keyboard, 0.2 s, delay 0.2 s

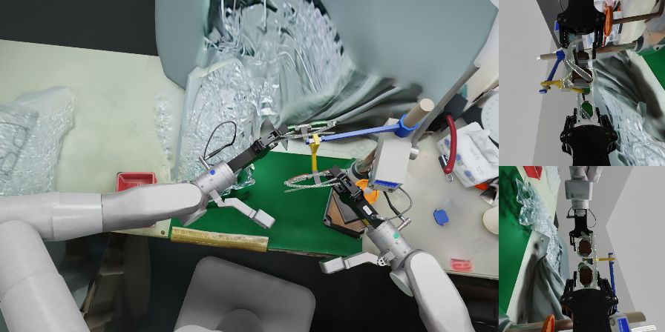R 181 765 206, -63 -10 77, 2 -99 -11, 46. L 69 763 299, 81 -6 58, 1 100 10, 45. Camera 1003, 0 96 29, 100 0 0

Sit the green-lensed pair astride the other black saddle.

R> x46 L> r2 s1 x45
